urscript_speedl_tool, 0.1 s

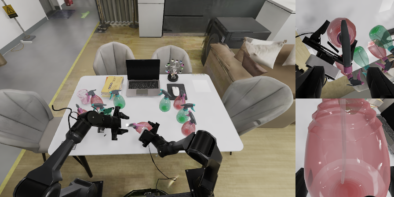R -12 787 425, -46 43 77, 52 -58 63, 83. L -114 627 369, 57 75 33, 5 -43 90, 50. Camera 864, 0 75 66, 100 0 0

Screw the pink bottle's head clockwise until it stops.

speedl(in_tool([0.004, 0.002, -0.002, 0.00, 0.00, 0.00]), a=5) # right
rq_move(67) # right
speedl(in_tool([0.003, 0.001, -0.005, -0.02, 0.03, -0.01]), a=5) # left
rq_move(114) # left
